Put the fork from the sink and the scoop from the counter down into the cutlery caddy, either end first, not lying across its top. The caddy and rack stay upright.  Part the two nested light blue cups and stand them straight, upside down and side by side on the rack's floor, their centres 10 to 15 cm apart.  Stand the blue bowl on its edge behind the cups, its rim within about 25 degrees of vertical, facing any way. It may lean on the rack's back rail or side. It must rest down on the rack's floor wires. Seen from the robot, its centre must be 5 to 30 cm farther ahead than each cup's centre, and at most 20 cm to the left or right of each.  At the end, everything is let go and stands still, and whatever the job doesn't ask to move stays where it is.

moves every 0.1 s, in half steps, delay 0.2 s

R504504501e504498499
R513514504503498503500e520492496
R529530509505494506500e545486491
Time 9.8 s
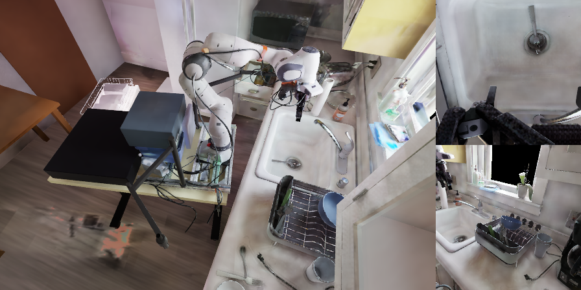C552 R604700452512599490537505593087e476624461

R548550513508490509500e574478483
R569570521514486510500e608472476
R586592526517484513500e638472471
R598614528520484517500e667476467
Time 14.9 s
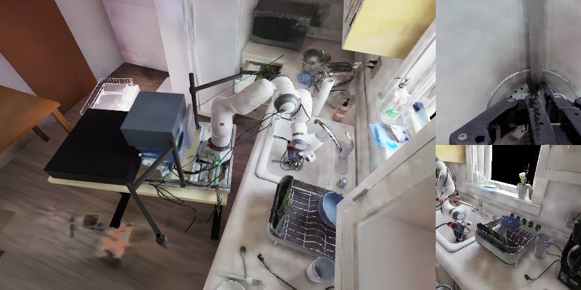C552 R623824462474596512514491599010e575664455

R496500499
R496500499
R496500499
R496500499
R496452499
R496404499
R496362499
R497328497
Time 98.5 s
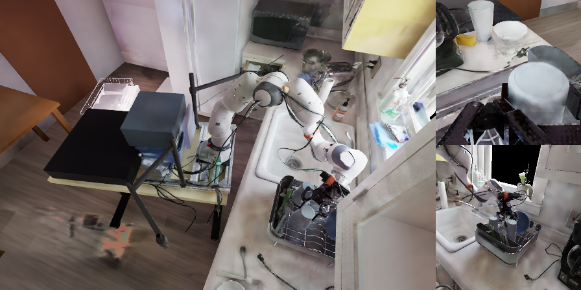C552 R591730333431542442435499576063e555641435

R500530506500504494490
R500526506500504494490
R500524506500504494490
R500526506500504492490
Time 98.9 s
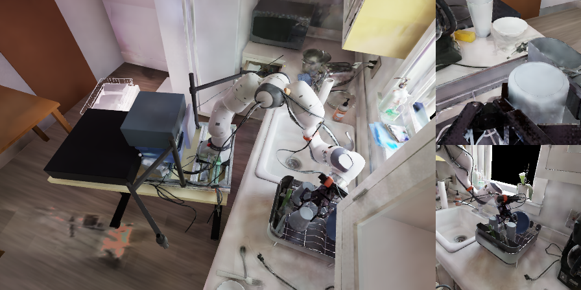C552 R591734333431542442435499576063e556643435

R500526506500506492490
R500522506500506494490
R501516504500506494490
R501514504500504494490
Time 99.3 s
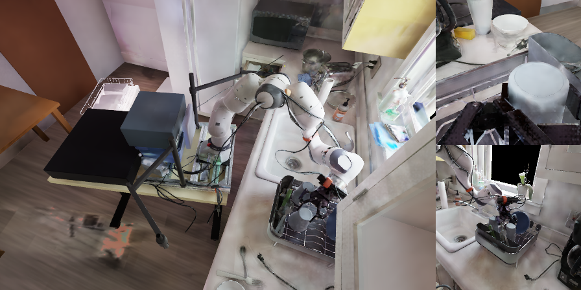C552 R591736333431542442435499576063e557644435

R503510505500504494490
R503510505500504494490
R501510504500504494490
R501508504500504494490
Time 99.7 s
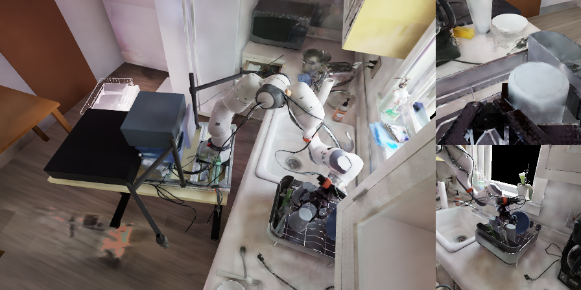C552 R591737333431543442436500576063e557644435

R499506502
R499506502
R499504502
R501504502
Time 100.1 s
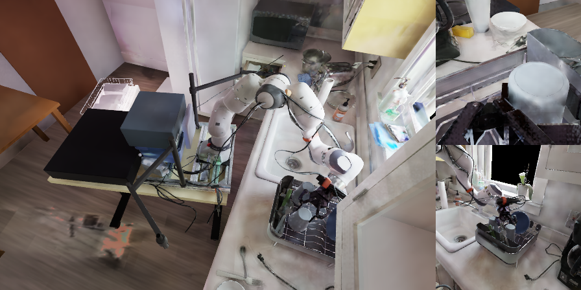C552 R591737334431544443437501577063e557644435

R502504501
R502504501
R502504501
R502504501
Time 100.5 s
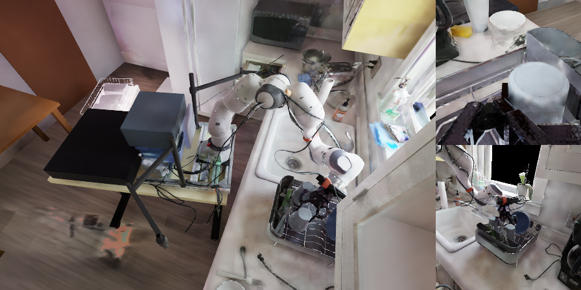C552 R591737334431544443437502578063e557644435

R502504501
R500504500
R500504500500500500514
R500504500500498500514
R500504500500498500514
R498498499499500504507
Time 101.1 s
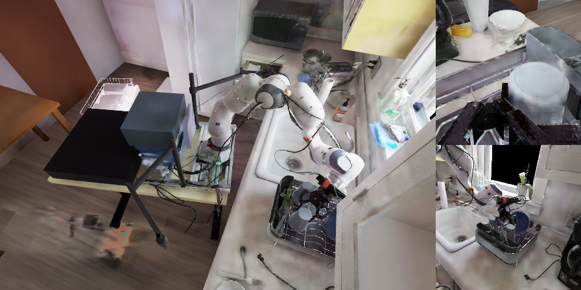C552 R591738334431545443437502578066e557644435

R496492499
R497490497
R497488497
R499488498
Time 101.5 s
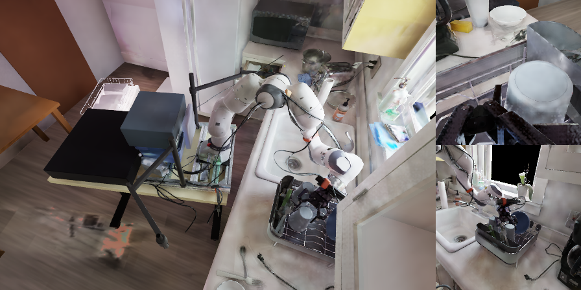C552 R591739334431546443437502578077e557644435

R498488499
R500488500
R502490499
R513450506498500501500
R521412513498500499500
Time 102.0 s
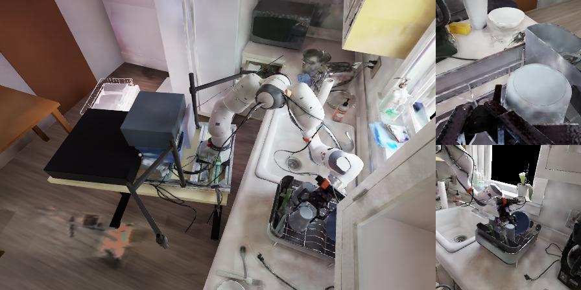C552 R590738334431545444438501578077e557644435

R517412507498510485500
R504424499499520470500
R483448487500530460493
R468464476499536456493
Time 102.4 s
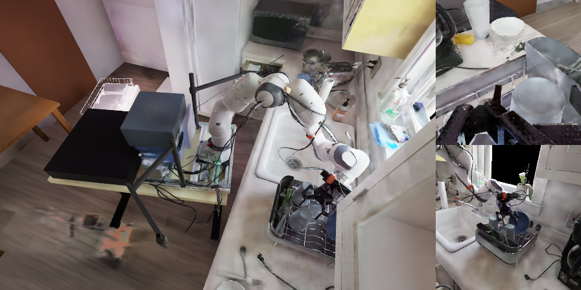C552 R594728335430545444440507580077e555642435

R459476469498538453491
R458484466496538451500
R456490466495536448493
R456492466494534446500
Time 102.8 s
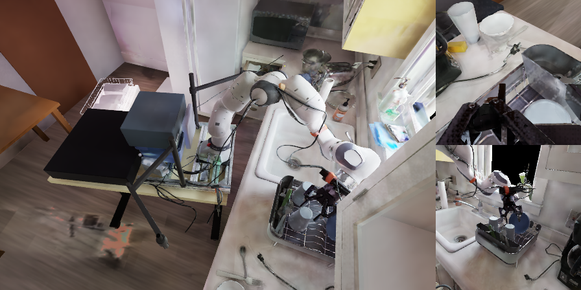C552 R589722330431556454456517588067e551639434

R453496469492534445493
R449500474492534445500
R443506481489534447493
R440510486489534447500
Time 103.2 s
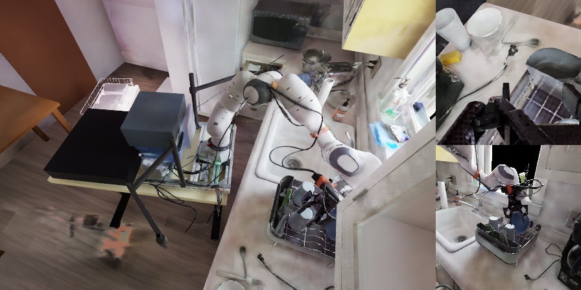C552 R581719323438570464481531593059e544635430

R435516493487534446493
R434518497487534446500
R433524500487534446494
R432526504487536446500
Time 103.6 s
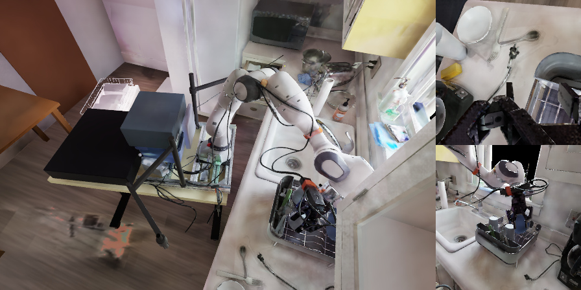C552 R571719317448579469505540592050e536631430

R431532506489538448500
R433536507490540449500
R436542505492542451500
R438544504491542453500
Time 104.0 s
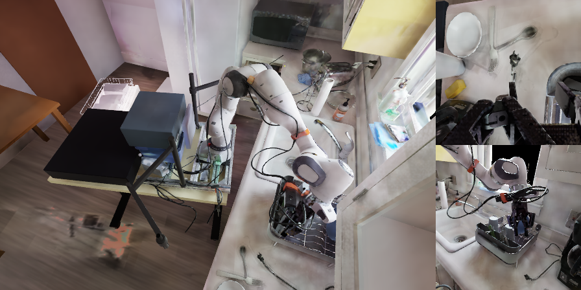C552 R559723315459587472531542585049e527627430

R441548501493544454500
R444552500494546456500
R447556496496548457500
R449558495496548459500
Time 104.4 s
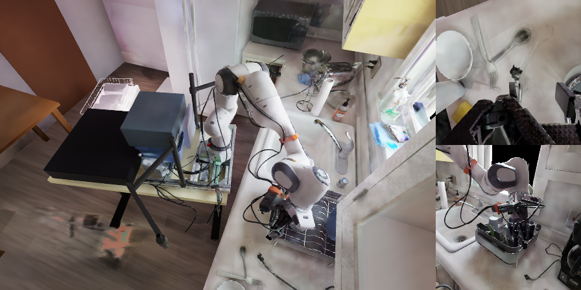C552 R549730313470593477557536574049e522626429

R452564492496548459500
R454570488497548461500
R454574486497550463500
R455578482496550465500
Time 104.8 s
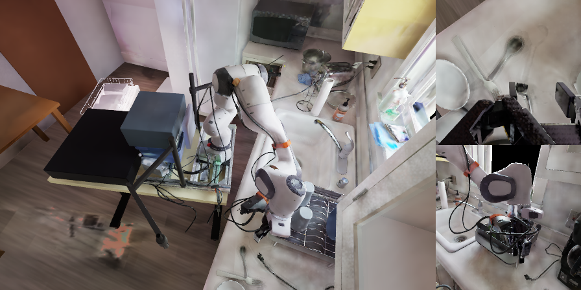C552 R540738312484597483579523557049e520626427

R457578483495548467500
R460572486496544472500
R470558489495534475500
R476546489494528479500
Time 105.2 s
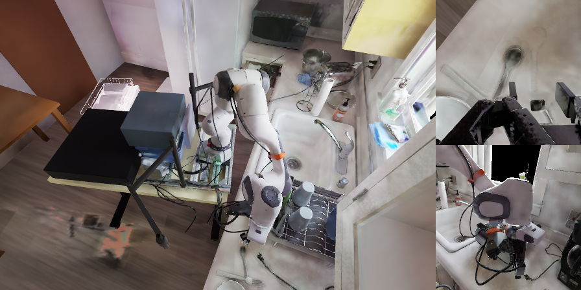C552 R534748311494599486592511538049e521628423

R480538490493522481500
R481532492495520484500
R481528492494516486500
R483524493493514488500
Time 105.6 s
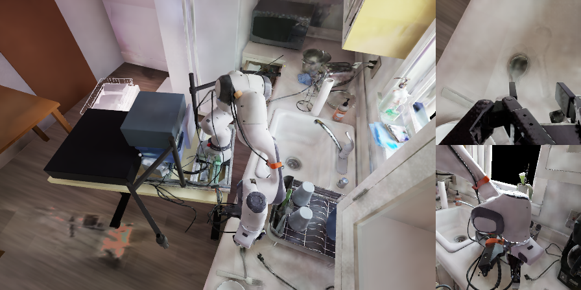C552 R530756310502599487598501521049e523630419

R485520493495512488500
R485518495495510490500
R485518495495510490500
R483516493495510490500
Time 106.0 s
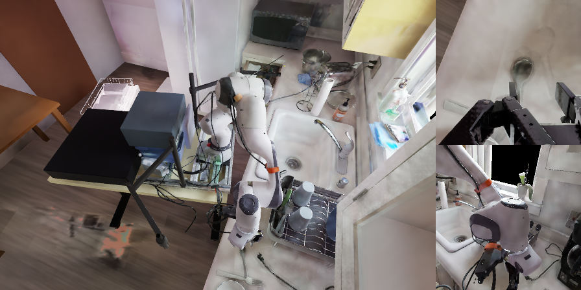C552 R529759309506599487599496514049e523631417

R487512494494506492500
R489508495493504496500
R491504495492502498500
R495502496492502498500
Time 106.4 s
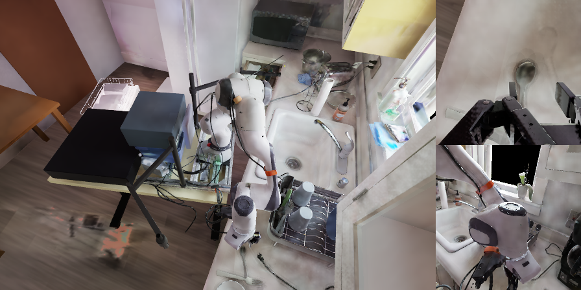C552 R527761309508599487599493511049e523632416

R494502498494502498500
R494502498495502496500
R494502500
R494500500
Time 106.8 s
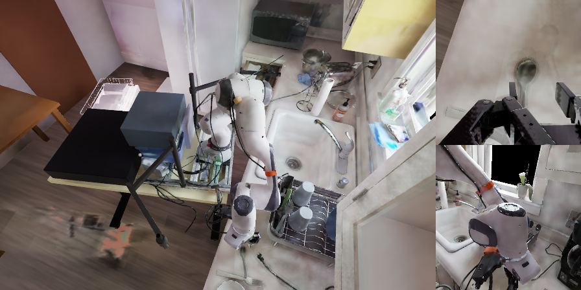C552 R527762309508599485599493510049e523632416

R498498501
R501496502
R503494503
R503494503
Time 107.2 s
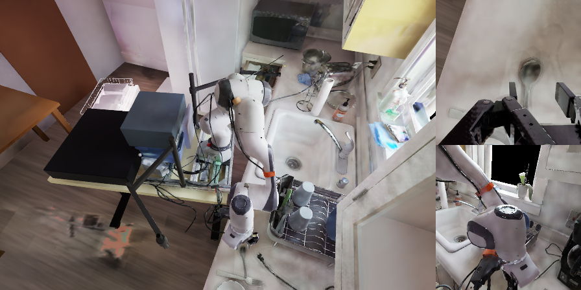C552 R526762308509598484599493510049e522632415

R501494502
R501496502
R501496502
hold
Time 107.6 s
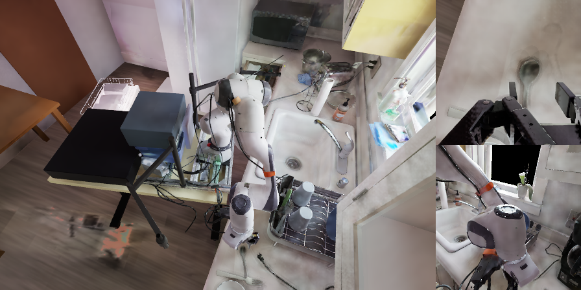C552 R527762308509598484599493510049e522632416

hold
hold
hold
hold
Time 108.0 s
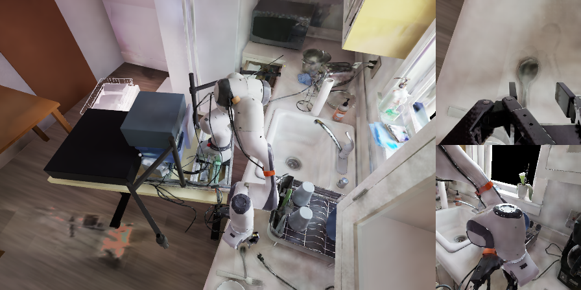C552 R527761309509598484599492510049e522632416

R504516501500508508500
R506530500499516516500
R507542498499516516500
R503550490499512516500
R493556483498508512500
R486556477499506510500
R489550476498506508500
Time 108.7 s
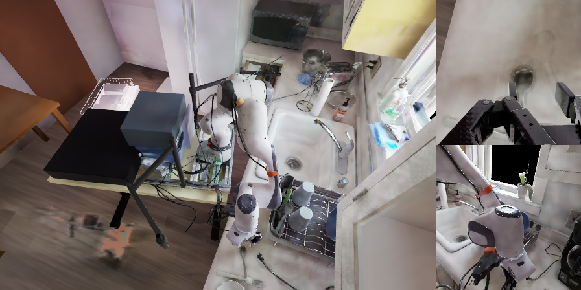C552 R529766310505599484600496505049e525633415

R496544474498506506500
R498536472496504505500
R499532470
R498526472
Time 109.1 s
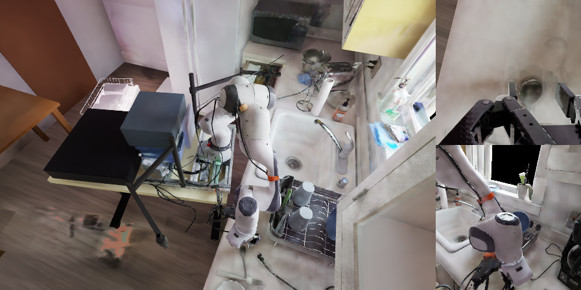C552 R528772310502599484600498504049e527636412

R497522474
R497516474
R497514476
R497512476
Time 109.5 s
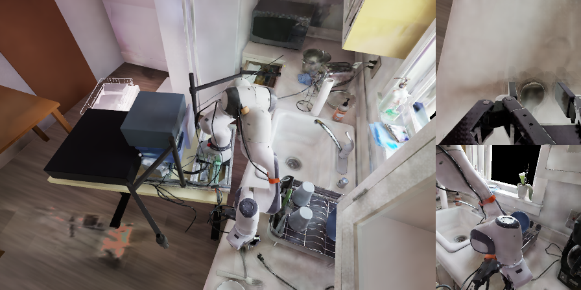C552 R528774310502599484600499503049e528637411

R497512476
R498512480
R498510485
R499506491499500502460
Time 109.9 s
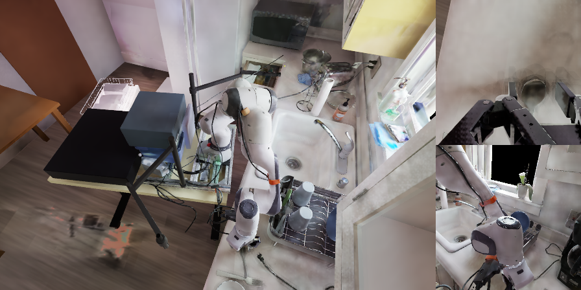C552 R528774308501599483600499503049e529638410

R499502496500500500460
R500498500500500500460
R498500506502500499465
R500502508502500499473
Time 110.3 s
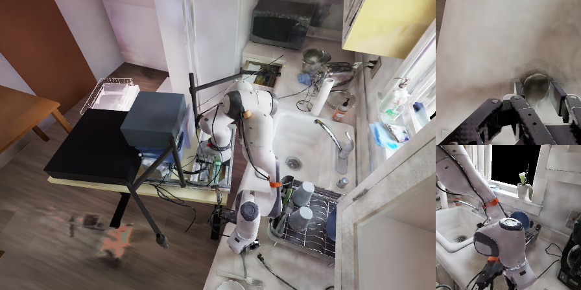C552 R528775306500598482600500503028e530640408

R500502508502500499473
R500502508502500499473
R500502508
R500502508
R500502508
R500502508
R500462508
R500424508
R500426508
R503434511
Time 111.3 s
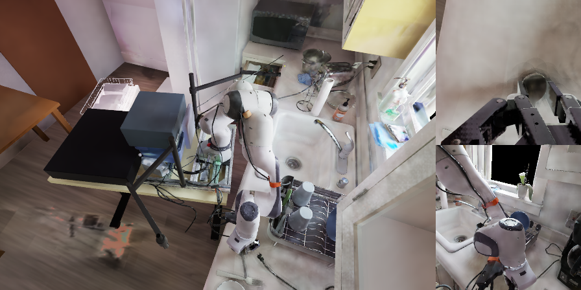C552 R527774306500598482600500503028e530639409

R505456516
R503474518
R500484519
R500484519
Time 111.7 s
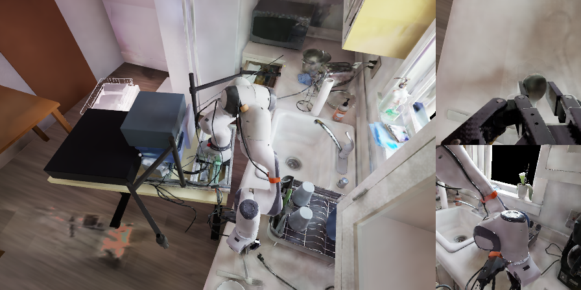C552 R528767305502598481600499504028e528636412

R501484517
R500486513
R499490510
R498496506
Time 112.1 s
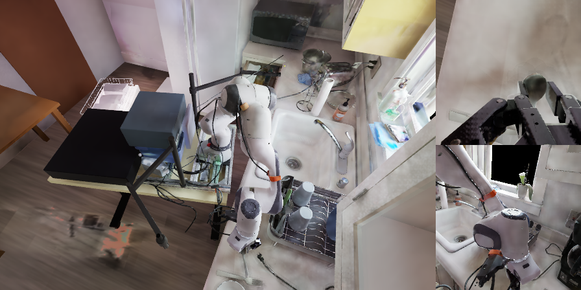C552 R528766306501599483600500503028e528636413

hold
hold
R501502496
R501502496
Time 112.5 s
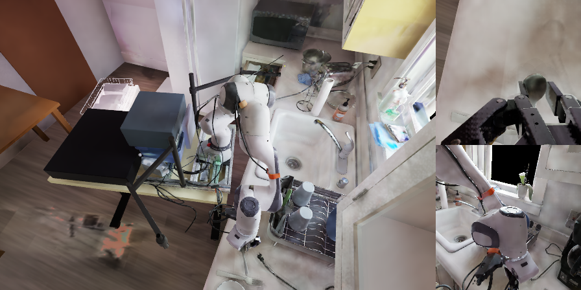C552 R527765307501599483600499502028e527634414

R501502496
R501502496
R501502496
R501502496
R499502496
R499502496
R512472510508502494490
R523442522519506487490
R536414534530512478490
R542394540536518471490
R546390541540522470490
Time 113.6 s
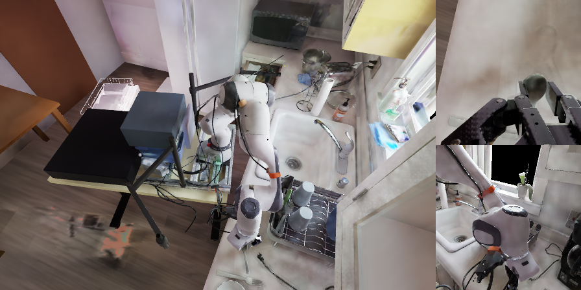C552 R530762310505599491600495500028e525633415

R547394539542524471490
R549400532542526471490
R553406526542528471490
R556406521544528474490
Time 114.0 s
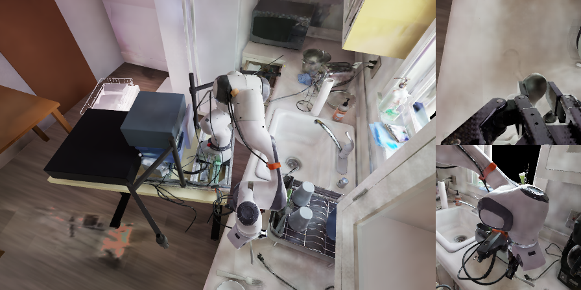C552 R536746317518598511598483487028e520630418

R557404518543530475490
R563404513543530475490
R565406512545528476490
R567412512547526477490
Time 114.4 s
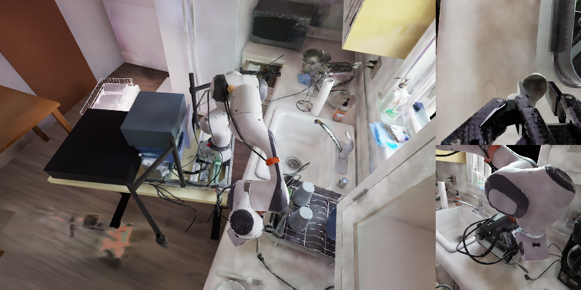C552 R543732323532591527593477471028e518630418

R567416512547524477490
R567426512547524477490
R567432512547522477490
R565442512549520477490
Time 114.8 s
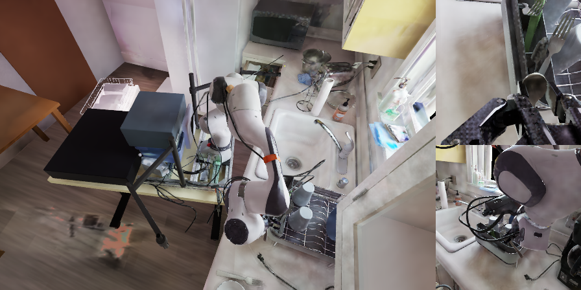C552 R552716329548576544584476451028e518632414

R564448511549520475490
R560460508551520478490
R556470507551518478490
R546488499541514481490
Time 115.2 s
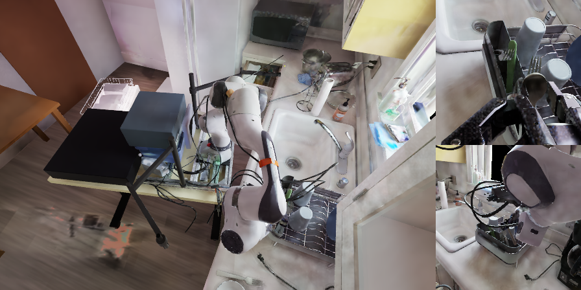C552 R560707334559560554577480439028e518634410

R535504494534512485490
R524538484522508490490
R517564478512506493490
R514566475506504494490
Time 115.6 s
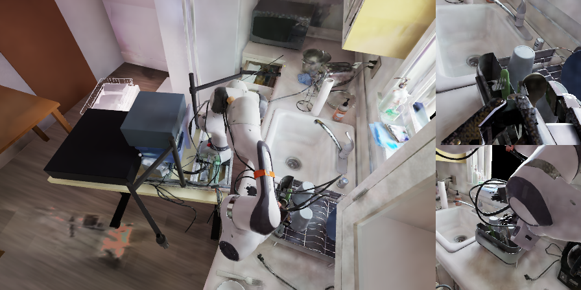C552 R565706337567543561571489430028e519638405

R513570472502504492490
R509568469500504492490
R508564467498504493490
R509560465496504493490
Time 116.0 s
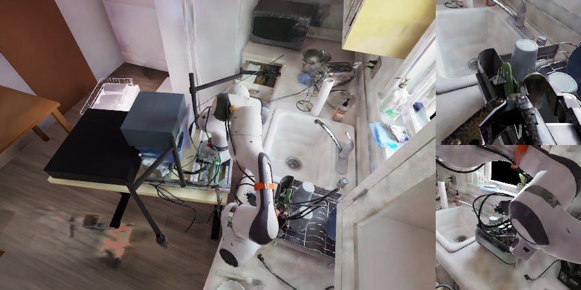C552 R566716337567540563571492430028e520642401

R511544466494504494490
R512536466494504494490
R512532466494504494490
R512530468494504494490
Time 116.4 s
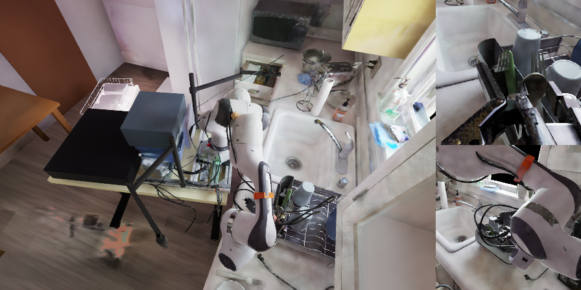C552 R565722336567539563571493430028e521645398

R512532468494504494490
R511526470494506494490
R511526470494506494490
R511526470494506494490
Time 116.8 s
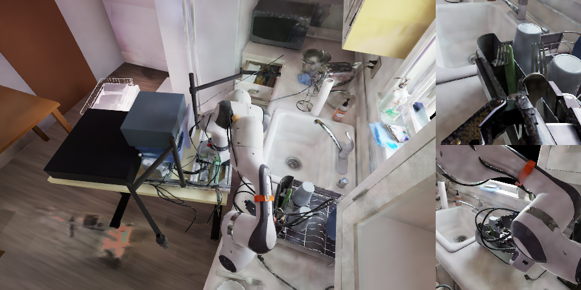C552 R565725335567540563571493430028e522646397

R511528470494504494490
R513526471496504493490
R513522472496504493490
R513516472496504493490
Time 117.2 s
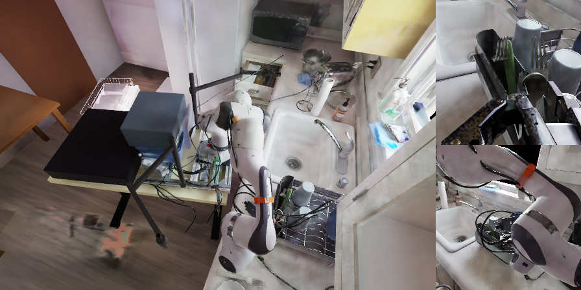C552 R565727335567540563571492430028e522647396

R511512472494504494490
R510510474494504494490
R510510474494504494490
R508510480495504494490
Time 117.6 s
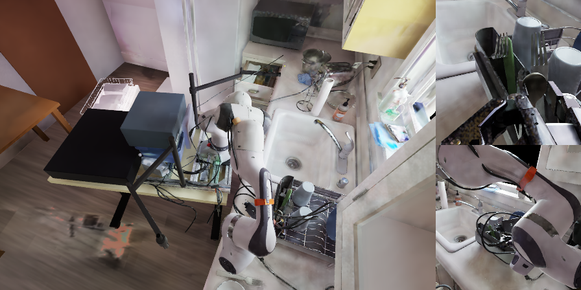C552 R565728334567540563571492430028e522648395

R507510485
R502506492
R501502496
hold
